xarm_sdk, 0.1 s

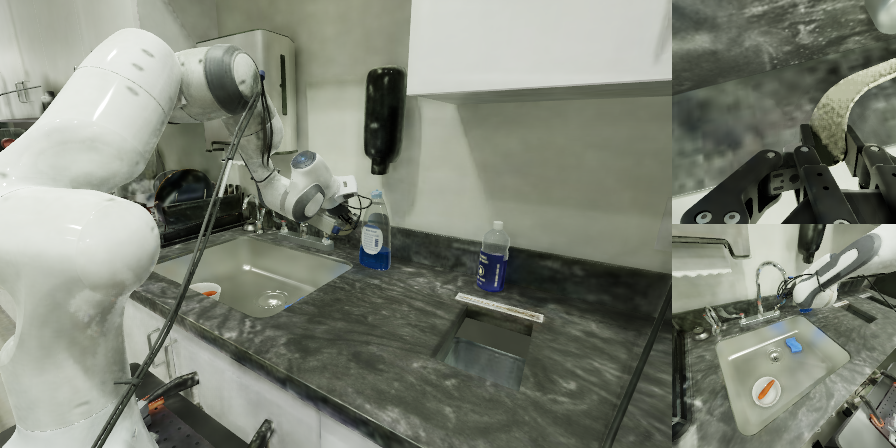R 814 112 95, 73 2 -68, 17 96 21, 26. Camera -100 -441 395, 80 54 -27, 56 -83 0
arm.set_servo_cartesian([814.5, 111.9, 94.8, 163.0, 44.9, 158.1])
arm.set_gripper_position(257)

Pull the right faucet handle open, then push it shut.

arm.set_servo_cartesian([780.5, 110.1, 93.0, 157.6, 40.9, 146.4])
arm.set_gripper_position(2)
